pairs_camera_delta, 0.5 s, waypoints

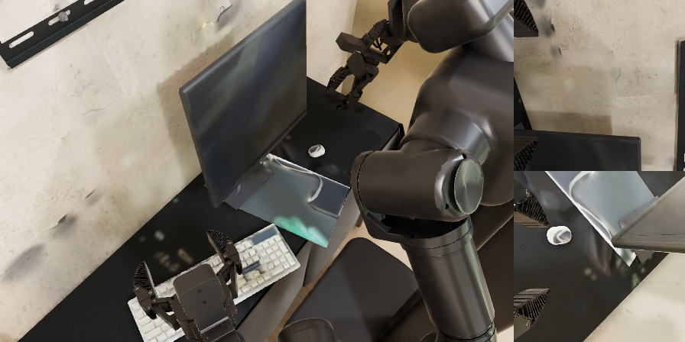R 239 -218 1242, -49 62 61, -26 -77 58, 72. L -133 123 665, -45 -53 72, 88 -40 26, 105. Camera 1062, -2 -58 -82

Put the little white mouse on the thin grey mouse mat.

R: position x=-26 y=+110 z=+53 rotation rx=-0.7 ry=-10.1 rz=-6.7 grip=-1
